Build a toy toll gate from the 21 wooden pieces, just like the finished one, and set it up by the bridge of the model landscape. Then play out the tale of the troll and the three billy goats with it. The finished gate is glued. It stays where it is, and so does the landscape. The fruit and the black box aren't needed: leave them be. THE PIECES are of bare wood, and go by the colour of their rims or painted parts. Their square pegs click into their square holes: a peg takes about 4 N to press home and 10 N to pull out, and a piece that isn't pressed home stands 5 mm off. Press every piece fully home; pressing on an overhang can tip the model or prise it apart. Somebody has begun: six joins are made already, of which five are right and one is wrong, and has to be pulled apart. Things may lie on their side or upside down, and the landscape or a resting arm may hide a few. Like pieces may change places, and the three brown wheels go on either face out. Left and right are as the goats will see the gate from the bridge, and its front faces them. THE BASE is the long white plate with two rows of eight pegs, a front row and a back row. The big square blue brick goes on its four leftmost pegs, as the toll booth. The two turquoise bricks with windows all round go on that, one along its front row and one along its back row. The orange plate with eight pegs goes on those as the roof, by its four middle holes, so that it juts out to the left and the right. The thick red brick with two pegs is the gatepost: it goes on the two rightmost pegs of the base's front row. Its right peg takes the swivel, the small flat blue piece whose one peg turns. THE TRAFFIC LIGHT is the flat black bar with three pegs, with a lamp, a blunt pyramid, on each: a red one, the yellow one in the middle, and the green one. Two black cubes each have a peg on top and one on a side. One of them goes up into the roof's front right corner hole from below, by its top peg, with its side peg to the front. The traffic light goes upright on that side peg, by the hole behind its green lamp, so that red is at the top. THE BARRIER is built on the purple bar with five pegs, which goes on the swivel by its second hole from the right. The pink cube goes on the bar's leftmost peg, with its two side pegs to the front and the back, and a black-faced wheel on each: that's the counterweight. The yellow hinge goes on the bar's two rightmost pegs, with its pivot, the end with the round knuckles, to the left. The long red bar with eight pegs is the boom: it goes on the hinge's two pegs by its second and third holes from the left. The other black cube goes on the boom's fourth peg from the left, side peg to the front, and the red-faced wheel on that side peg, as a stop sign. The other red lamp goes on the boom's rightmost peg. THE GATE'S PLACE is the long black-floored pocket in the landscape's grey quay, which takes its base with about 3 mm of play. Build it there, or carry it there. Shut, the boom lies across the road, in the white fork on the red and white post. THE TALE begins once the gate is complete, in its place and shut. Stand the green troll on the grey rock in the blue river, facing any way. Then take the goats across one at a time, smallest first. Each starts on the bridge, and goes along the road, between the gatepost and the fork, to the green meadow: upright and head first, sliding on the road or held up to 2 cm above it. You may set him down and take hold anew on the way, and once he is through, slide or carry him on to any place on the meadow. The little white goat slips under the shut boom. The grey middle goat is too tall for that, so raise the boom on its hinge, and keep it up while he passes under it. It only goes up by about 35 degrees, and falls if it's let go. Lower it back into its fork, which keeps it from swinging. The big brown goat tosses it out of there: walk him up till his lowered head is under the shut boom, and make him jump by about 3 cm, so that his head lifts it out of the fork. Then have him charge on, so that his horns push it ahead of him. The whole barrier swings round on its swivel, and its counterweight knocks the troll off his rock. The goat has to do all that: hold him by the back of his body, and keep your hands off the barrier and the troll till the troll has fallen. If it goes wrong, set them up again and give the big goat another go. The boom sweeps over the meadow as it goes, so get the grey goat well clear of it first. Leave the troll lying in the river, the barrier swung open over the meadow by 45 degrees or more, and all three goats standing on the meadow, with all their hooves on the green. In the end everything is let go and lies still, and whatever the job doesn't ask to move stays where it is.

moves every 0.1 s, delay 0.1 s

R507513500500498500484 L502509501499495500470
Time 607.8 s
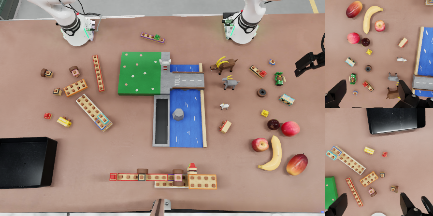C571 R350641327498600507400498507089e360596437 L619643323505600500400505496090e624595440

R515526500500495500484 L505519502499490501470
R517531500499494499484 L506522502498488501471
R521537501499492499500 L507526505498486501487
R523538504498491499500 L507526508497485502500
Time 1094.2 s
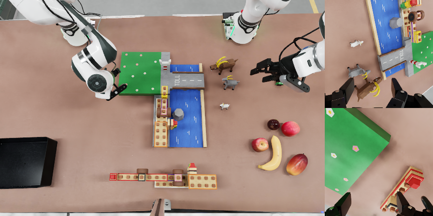C571 R426738375486584553418521446079e373609412 L596682343456588519415453521068e638595447

R461498519505513513500
R461499520505513514500
R461500521505513514500
R461502522505512514500
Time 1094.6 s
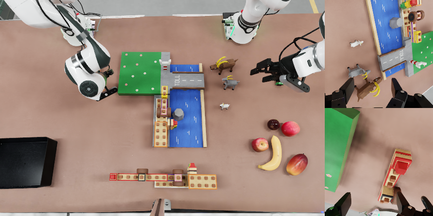C571 R414741380484579559411514457079e371609412 L596682343456588519415453521068e638595447

R464502521505511513500
R468502519504509511500
R474500516503507510500
R482501514502505508500
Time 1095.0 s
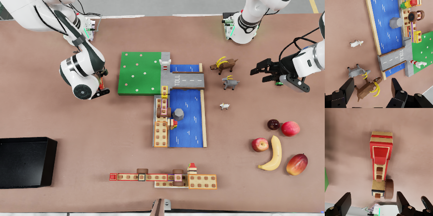C571 R404745386483574565406507467079e370609412 L596682343456588519415453521068e638595447

R488501511501503507500
R491502509500502506500
R493503507500502505500
R494504506499502505500
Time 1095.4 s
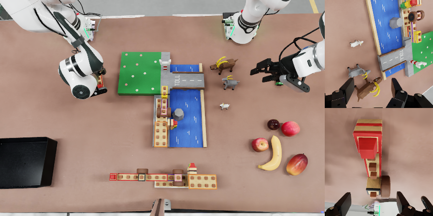C571 R400746390482571568405504471079e369609411 L596682343456588519415453521068e638595447

R494505504499502504500e507499503
R495505504499501504500
R496505504499501504500
R499503502499501503500
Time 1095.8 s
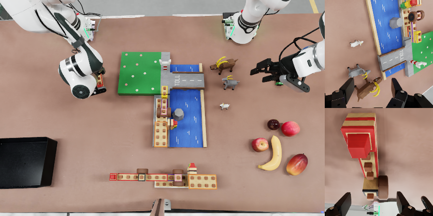C571 R398748392482570569404503472079e369609411 L596682343456588519415453521068e638595447

R501501501498501503500
R502500499498501503500
R502499498499501503500
R502498498499501503500
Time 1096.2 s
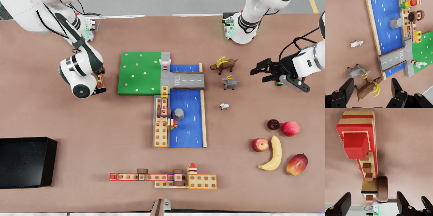C571 R398749393481570568404502472079e370609411 L596682343456588519415453521068e638595447

R501498498499501503500
R502498498
R502498498
R502497497
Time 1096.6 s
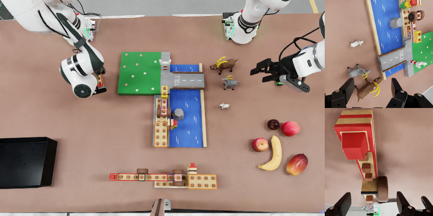C571 R398749393480570568404500472079e371609411 L596682343456588519415453521068e638595447

R501497497
R500497498
R499498500
R499498501
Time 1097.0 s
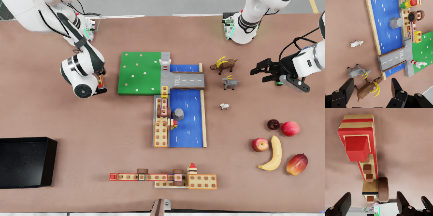C571 R399749392480571568404499472079e371609412 L596682343456588519415453521068e638595447

R500498502
R500498502
R497504509
R495510515
R493514519
R493517519
R494517516
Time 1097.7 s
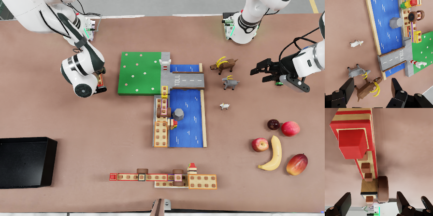C571 R398750395480570569404499472079e371609412 L596682343456588519415453521068e638595447

R495516513
R497515510
R497514509
R498512506
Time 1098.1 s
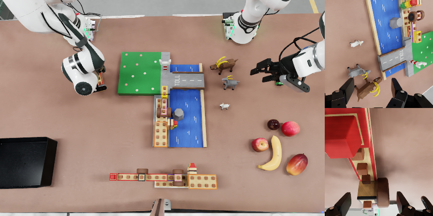C571 R396753398480570569404499473079e371609411 L596682343456588519415453521068e638595447

R498512506
R498513507
R498513506
R499512505
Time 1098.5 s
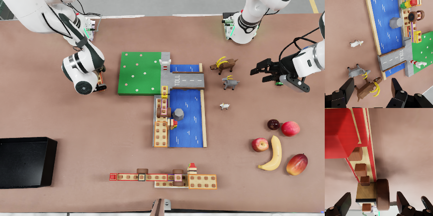C571 R396754400480570569404499473079e371609411 L596682343456588519415453521068e638595447

R499510504
R500509503
R500509502
R500508502
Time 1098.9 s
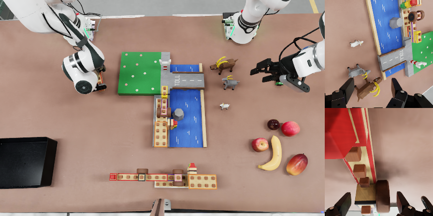C571 R396755400480570568404499473079e371609411 L596682343456588519415453521068e638595447

R499506501
R500504500
R499502499
R499501499
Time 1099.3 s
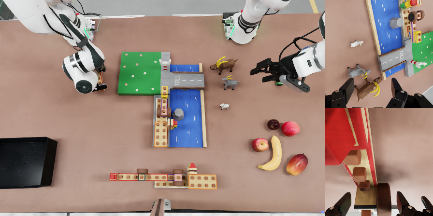C571 R396757401481571568404500473079e371610411 L596682343456588519415453521068e638595447

hold
R499500498
R499500498
R499500498
R499500498
R499500498
R499500498
R499500498
hold
R500500499500499500460
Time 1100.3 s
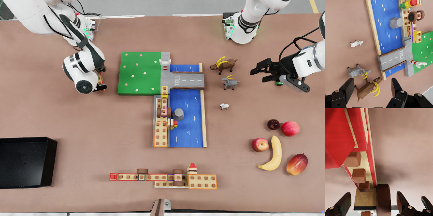C571 R396757401480571568404499473079e371610411 L596682343456588519415453521068e638595447

R500500500500499500460
R500500500500499500460
R500500501500500500460
R501500501500500499460
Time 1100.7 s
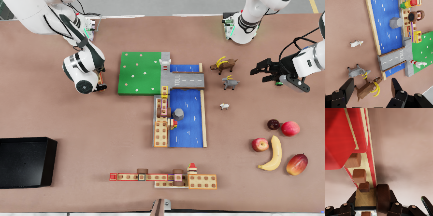C571 R396757401480571568404499472052e371610411 L596682343456588519415453521068e638595447

R501500501500500499460
R501500501500500499460
hold
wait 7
R501493501 L485499501502495497484
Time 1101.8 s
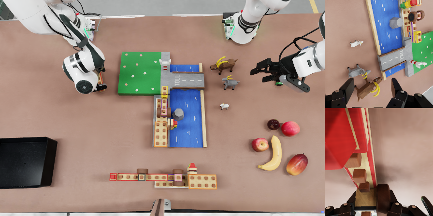C571 R396757401480571568404500472052e371610411 L596682343456588519415453521068e638595447

R501487501 L470497502504490494484
R501486501 L470497502503490494485
R500480501 L464498502503487492500
R500474501 L463499502504484490500
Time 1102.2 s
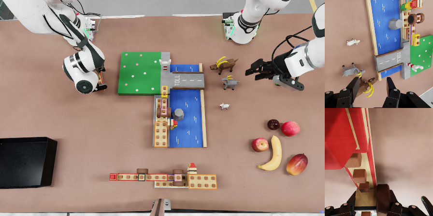C571 R396757401480571567404500471052e371609411 L587680344458589518411456512052e637595448

R500473501 L469500502504485491500
R503468501 L467501503504484489500
R506466501 L466502502504482488500
R507470502 L476504500503486489500
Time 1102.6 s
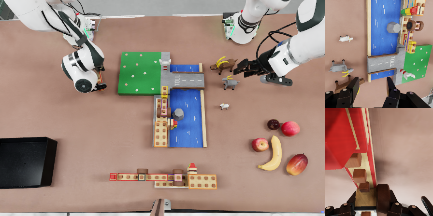C571 R396753400479571567404500470052e371608413 L576678345461590517408461496052e635594448

R516466497499508500490 L473504499503484488500
R525463493497513500490 L471504498503482486500
R534460489495518501490 L468504496503479485500
R538458486494521502490 L466505495503479484500
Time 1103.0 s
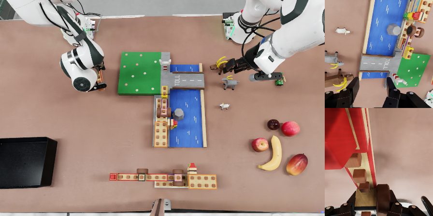C571 R400748397483573566403500475052e371605417 L566677348465592516408468478052e633594448

R533463489495518502490 L473507492502483486500
R534465489495520502490 L474509490502483486500
R537466489495522501490 L473509489502481485500
R531471492496519501490 L479509489501484487500
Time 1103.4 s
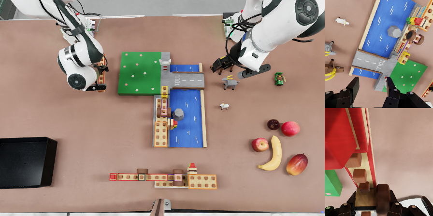C571 R410741392494577563400499492052e371603422 L555675349471595514411478460052e628594447

R533472489496520501490 L475509490501483486500
R537472487495523501490 L471508491501481485500
R531477490496519500490 L479509491500485487500
R534476488496521500490 L475508492500484486500
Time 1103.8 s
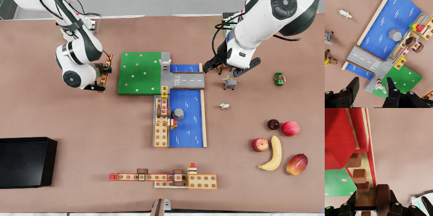C571 R419735388505580560401498511052e371601425 L546675350476596512418487444052e623594445

R537475487496523500490 L472508492500481486500
R542473484496527499490 L467507493501477484500
R544471483496528499490 L463507494500476484500
R544470483497529498490 L461508493500476483500
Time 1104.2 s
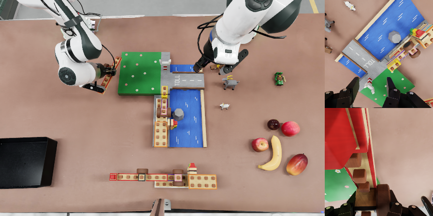C571 R429731383518581555405500531052e371600428 L536673350482598509431494428052e616595443

R544470483497529498490 L460508492499476483500
R544470483498529497490 L459509491499475483500
R544471484499529497490 L458509490498475483500
R543471485500528497490 L457510490497475483500
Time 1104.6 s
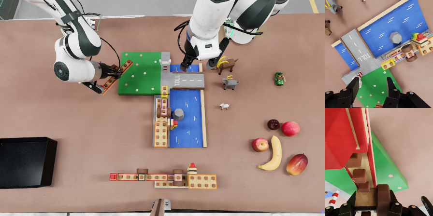C571 R441725377534582546417504555052e372599431 L522672352491599507451502413052e605598440

R542472486501528496490 L456512490496475484500
R531477492501521497490 L469513489496482486500
R530477492502520497490 L469516489496483487500
R531476491503522496490 L468518490496482487500
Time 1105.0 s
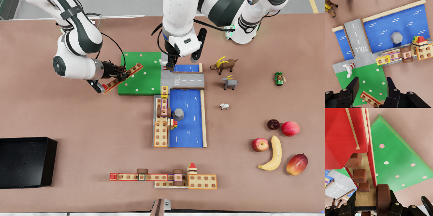C571 R451721372546580537432506573052e373598433 L509672353499600505472505404052e592603436

R528478492502519496490 L473517490496484488500
R532475490503521495490 L474528491495484488500
R537473488504523494490 L476540492495482488500
R543470485505525493490 L488551492496485489500
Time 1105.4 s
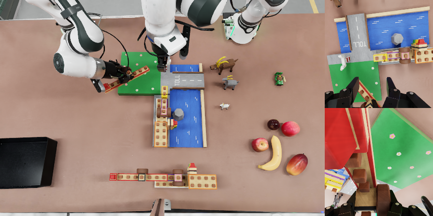C571 R459718368556577530446507584052e373598434 L500674353505600503489503401052e583609434

R546468484505526493490 L498557492497489490500
R536472488504520494490 L504546490497494493500
R537471487505519493490 L506531490497497495500
R539471485506520492490 L508520492498498496500
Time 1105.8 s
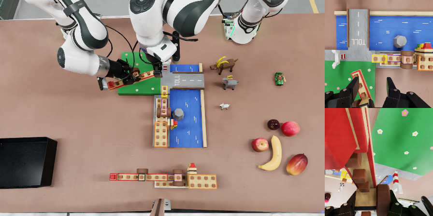C571 R470713363565573519465506594052e374598435 L496686353510599502500502400052e577614433

R534473486505517493490 L508513494498499496500
R535475486505516493490 L507513495498499496500
R535477486506515493490 L506513496498499496500
R534479486506514492490 L506513497498499496500
